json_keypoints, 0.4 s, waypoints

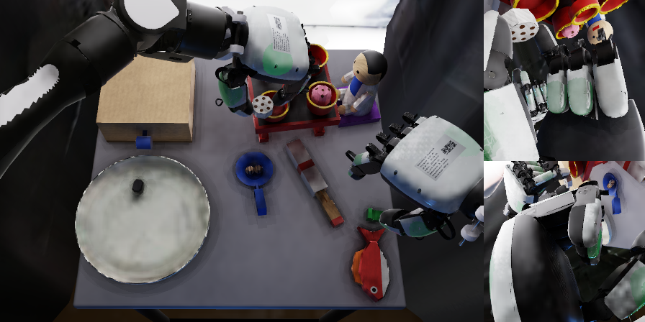R 364 -173 129, -20 69 -69, -76 -55 -33, 51, tips 36 108 76, 38 32 83, 11 74 12, 24 73 -4, 37 72 -19. L 500 -33 123, -55 -18 -82, 33 -94 -1, 30, tips 50 -101 60, 49 -46 64, 29 -76 1, 46 -71 -7, 57 -73 -27. Camera 149 0 702, 41 0 -91, 0 -100 0
{"right": {"points": [387.5, -256.6, 212.2, 390.9, -153.9, 140.8, 336.7, -193.1, 117.0], "thumb": [35.7, 107.7, 75.6], "index": [38.1, 32.1, 82.7], "middle": [10.9, 74.3, 11.8], "ring": [24.2, 73.4, -3.5], "little": [37.1, 72.2, -19.0]}, "left": {"points": [565.1, -10.7, 221.6, 507.9, -55.9, 123.2, 491.6, -9.2, 123.6], "thumb": [49.8, -101.4, 59.9], "index": [49.4, -46.4, 63.6], "middle": [28.9, -76.2, 1.4], "ring": [46.3, -71.4, -7.1], "little": [57.1, -72.7, -27.4]}}

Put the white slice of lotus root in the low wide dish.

{"right": {"points": [387.4, -256.5, 212.0, 392.4, -152.5, 141.3, 334.8, -194.3, 116.1], "thumb": [35.8, 107.5, 75.6]}, "left": {"points": [578.3, -27.9, 227.9, 518.5, -66.2, 129.2, 507.3, -29.6, 129.2], "thumb": [49.8, -101.5, 59.9]}}
